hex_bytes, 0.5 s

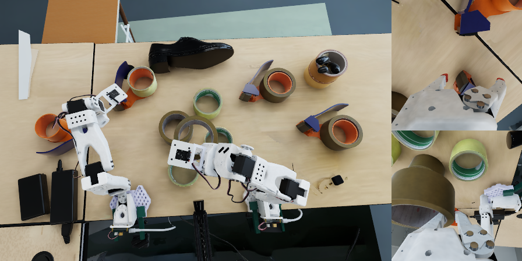R -1 522 71, -56 80 20, -21 10 -97, 8. L -252 596 203, -7 98 17, -71 -17 68, 67. Camera 696, 2 96 26, 100 -2 0

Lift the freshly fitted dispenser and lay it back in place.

8008008007FF80580CFFF80380D7F58128177BE690
